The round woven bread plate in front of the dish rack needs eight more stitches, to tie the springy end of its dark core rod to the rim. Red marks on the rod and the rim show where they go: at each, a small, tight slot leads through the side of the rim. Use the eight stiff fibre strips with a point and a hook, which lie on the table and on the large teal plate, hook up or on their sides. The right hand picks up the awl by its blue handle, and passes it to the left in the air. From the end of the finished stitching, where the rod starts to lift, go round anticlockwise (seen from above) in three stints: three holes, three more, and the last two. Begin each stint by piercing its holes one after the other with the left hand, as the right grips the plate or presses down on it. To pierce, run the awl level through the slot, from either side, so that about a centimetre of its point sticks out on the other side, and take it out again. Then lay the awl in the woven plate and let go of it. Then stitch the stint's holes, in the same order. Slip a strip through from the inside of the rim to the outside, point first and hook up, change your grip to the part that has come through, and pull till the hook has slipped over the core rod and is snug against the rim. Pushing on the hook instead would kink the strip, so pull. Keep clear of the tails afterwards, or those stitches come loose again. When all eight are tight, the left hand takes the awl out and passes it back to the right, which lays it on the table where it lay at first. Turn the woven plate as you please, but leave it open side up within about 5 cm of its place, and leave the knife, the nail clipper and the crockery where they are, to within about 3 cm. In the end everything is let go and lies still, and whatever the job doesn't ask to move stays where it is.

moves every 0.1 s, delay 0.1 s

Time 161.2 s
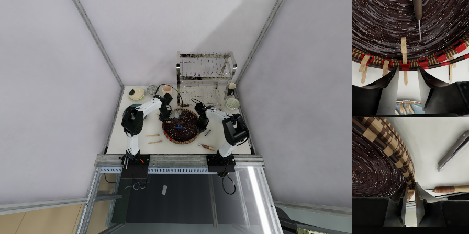C560 R540737349499600499588500452014 L472729373521597488475494403033

R506503496498502496490 L472493512508501512500
R506503496498502496490 L480499511508501509500
R506503496498502496490 L485505509507501506500
R506502496498502496490 L490507507506501504500
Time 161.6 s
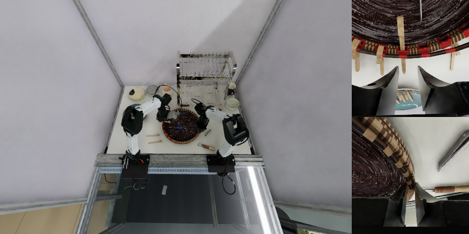C560 R540737349499600499588500452014 L464731374509599491476493403034

R507503496498502496490 L495506509506501501500
R507503496498502496490 L498504512507501500500
R506502496498502496490 L499505511506501499500
R506503496498501496490 L499505510506501500500
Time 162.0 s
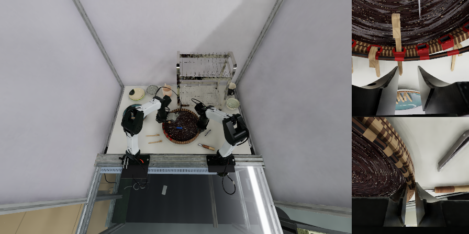C560 R540737349499600499588500452014 L463733374508599492476494403034

R506503496498501496490 L499505510505501500500
R506503496498502496490 L499506510505501500500
R506503496498502496490 L499507509504501500500
R506503496498502496490 L498506508504501500500
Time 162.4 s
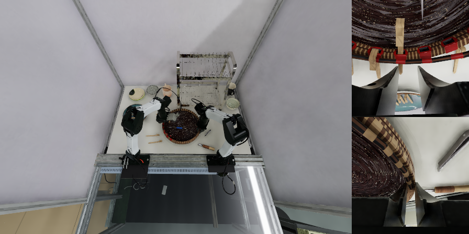C560 R540737349499600499588500452014 L464735374508599493476495403034

R507502496498502496490 L498504508504501500500
R506502496498502496490 L498503508504501500500
R506503496498502496490 L498503507503501501500
R506503496498501496490 L498502507503501501500
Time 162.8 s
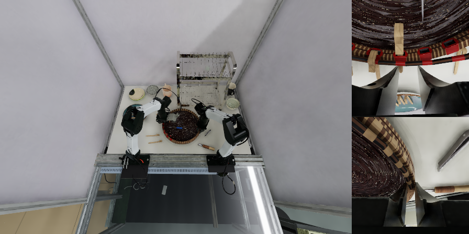C560 R540737349499600499588500452014 L464735374508599493476495403034

R507503496498502496490 L497502507503501501500
R507503496498502496490 L498502507503501501500
R506503496498502496490 L498502506
R506503496498501496490 L499502506
R506503496498501496490 L499502505
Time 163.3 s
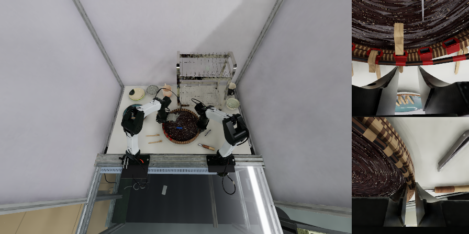C560 R540737349499600499588500452014 L463736375508600495475497403034

R506503496498502496490 L499501502
R506502496498501496490
R506503496498501496490 L501500496
R507503496498502496490 L501500496
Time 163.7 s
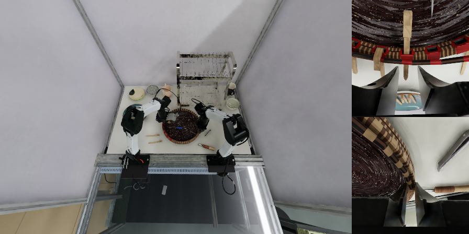C560 R540737349499600499588500452014 L463736377507600498475500403034

R507502496498502496490 L501500496
R506503496498502496490 L500499498498504497500
R506503496498501496490 L499498500498508495500
R506503496498501496490 L499497499498507496500
R506503496498502496490 L500497498498505496500
R506503496498501496490 L502497496498503497500
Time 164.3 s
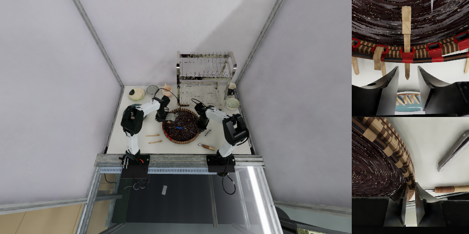C560 R540737349499600499588500452014 L462736378509600497470500405034

R506503496498502496490 L503497495498502497500
R507503496498502496490 L502497496498501497500
R507503496498502496490 L502497496498500498500
R506503496498502496490 L502497496
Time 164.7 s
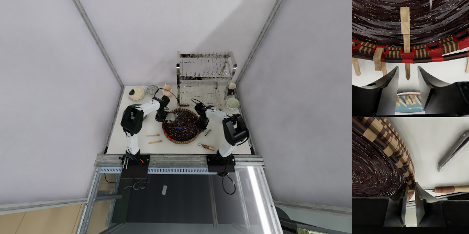C560 R540737349499600499588500452014 L462736378510599496469499405034

R506503496498501496490 L501497497
R506502496498501496490 L501497499
R506503496498502496490 L500497500
R506503496498502496490 L500497501
